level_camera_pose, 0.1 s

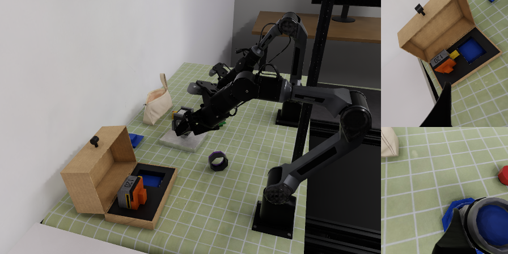R 108 691 1460, -56 73 40, 54 -5 84, 51. L -7 491 795, -68 69 25, 64 39 67, 69. Camera 745, 0 52 86, 100 0 0
R527673615444573540554495584051 L498623449432569525564539567069

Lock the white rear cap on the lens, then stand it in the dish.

R529673613444573539553495585011 L498623449432569525563539567069
